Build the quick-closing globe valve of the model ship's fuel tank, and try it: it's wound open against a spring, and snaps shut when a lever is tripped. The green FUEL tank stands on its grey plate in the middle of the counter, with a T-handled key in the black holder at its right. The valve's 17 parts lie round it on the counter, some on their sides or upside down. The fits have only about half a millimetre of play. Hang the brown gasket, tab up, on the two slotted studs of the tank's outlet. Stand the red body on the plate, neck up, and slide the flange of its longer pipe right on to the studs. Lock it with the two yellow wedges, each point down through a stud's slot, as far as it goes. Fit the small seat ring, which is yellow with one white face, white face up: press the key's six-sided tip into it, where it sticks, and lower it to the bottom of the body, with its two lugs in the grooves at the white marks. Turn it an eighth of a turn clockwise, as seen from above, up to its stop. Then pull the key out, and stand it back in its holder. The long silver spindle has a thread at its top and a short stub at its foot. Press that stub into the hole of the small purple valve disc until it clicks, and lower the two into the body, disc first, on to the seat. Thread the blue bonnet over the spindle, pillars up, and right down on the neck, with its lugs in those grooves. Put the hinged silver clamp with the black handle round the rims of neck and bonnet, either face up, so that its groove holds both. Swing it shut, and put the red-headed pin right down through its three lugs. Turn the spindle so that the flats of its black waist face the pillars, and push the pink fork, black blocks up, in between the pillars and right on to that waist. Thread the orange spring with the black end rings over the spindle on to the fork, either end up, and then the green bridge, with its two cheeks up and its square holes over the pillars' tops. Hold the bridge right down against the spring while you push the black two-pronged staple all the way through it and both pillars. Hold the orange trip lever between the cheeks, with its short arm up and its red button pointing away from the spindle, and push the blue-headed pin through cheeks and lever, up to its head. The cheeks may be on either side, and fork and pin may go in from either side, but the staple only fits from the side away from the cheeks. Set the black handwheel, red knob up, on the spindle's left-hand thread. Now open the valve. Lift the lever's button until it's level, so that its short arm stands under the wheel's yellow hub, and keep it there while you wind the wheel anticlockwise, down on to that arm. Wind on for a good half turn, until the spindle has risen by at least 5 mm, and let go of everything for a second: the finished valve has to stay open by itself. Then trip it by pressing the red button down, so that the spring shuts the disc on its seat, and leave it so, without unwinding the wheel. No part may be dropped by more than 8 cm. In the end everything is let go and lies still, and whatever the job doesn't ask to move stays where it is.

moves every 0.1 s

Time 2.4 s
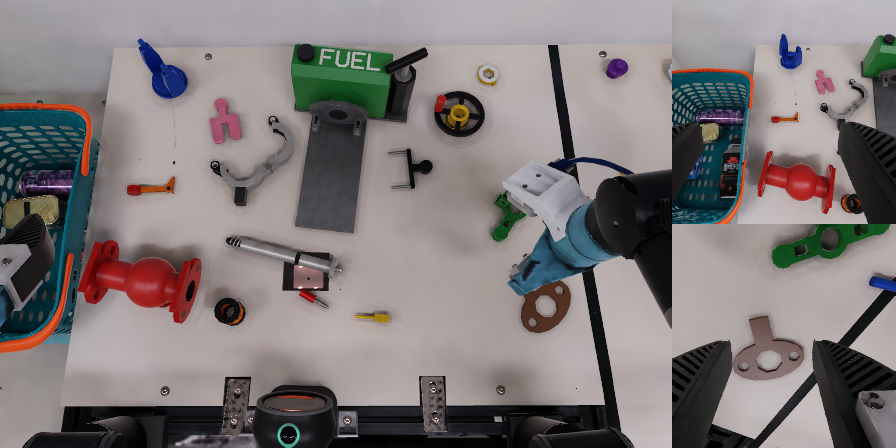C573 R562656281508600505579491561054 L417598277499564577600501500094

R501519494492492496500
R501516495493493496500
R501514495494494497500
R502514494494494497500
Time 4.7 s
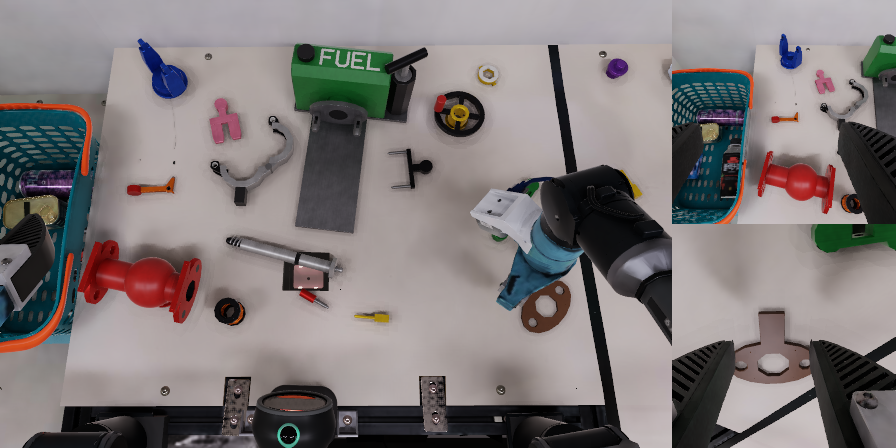C573 R562669277516598488568498573049 L417598277499564577600501500094

R502520498497500499500
R502516499
R502513499
R502511499499501500500
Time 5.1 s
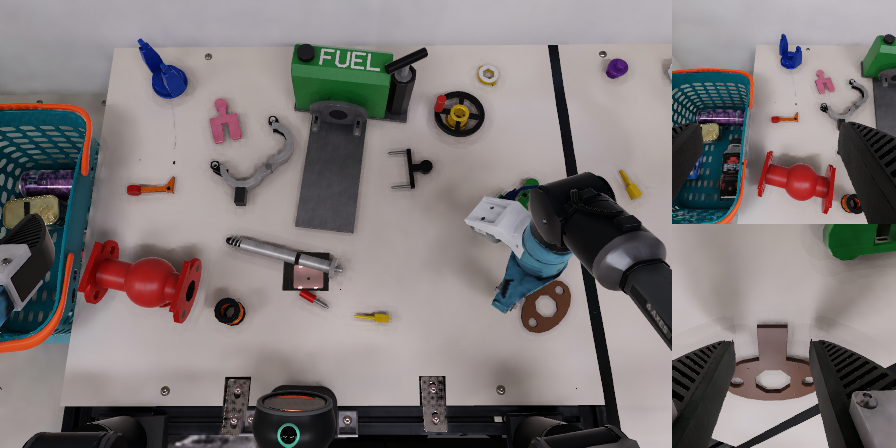C573 R563675276516598487567499574049 L417598277499564577600501500094

R502509499
R502508499
R503508499
R503509499
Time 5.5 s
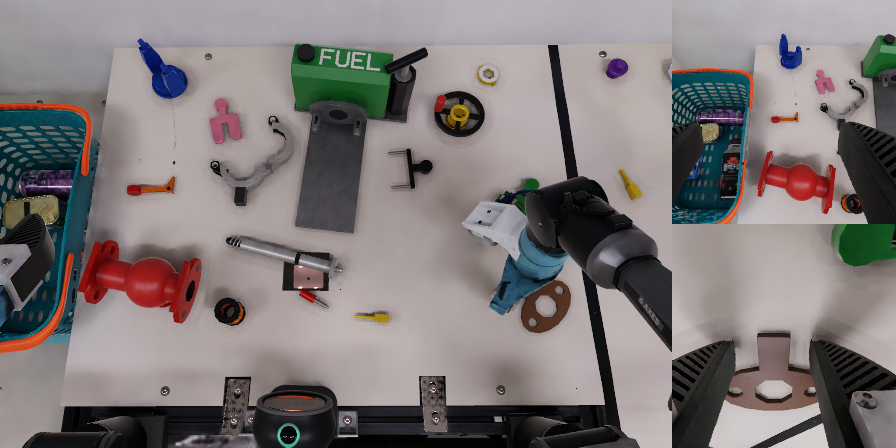C573 R563677276516598486567499574049 L417598277499564577600501500094

R503506500
R502503500
R503502499
R503502498
R503502498
R503502498
R503502498
R503502498
R503502498
R503502498
R503502498
R503502498
R503502498
R503502498
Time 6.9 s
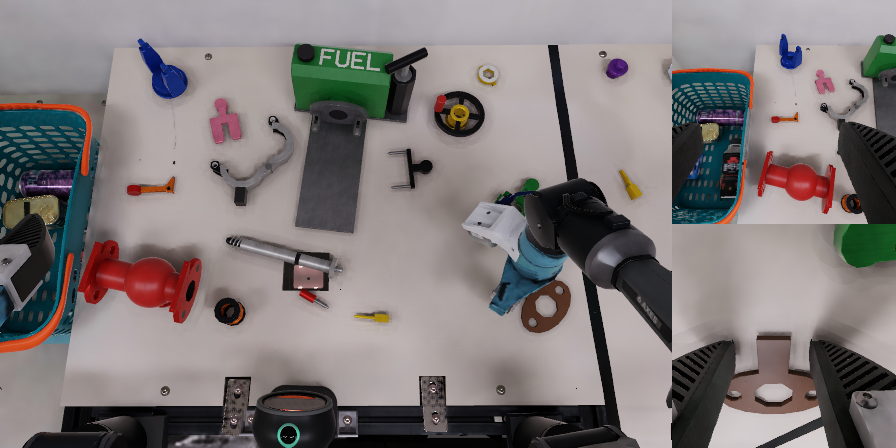C573 R563678276516598486567499575049 L417598277499564577600501500094

R503502498500502499460
R503502498500502499460
R503502499500502500465
R502501501500502500480
